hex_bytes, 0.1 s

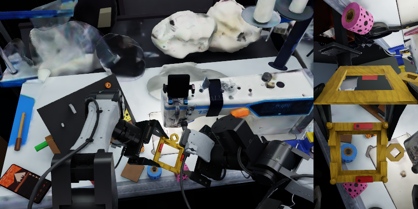R 93 643 290, -59 72 36, 32 -20 93, 97. L 9 667 314, 76 64 -13, 31 -17 94, 81. Camera 820, 0 81 58, 100 0 0

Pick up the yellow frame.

8087FE8107FD7F08030298637D87897E38657D24FE
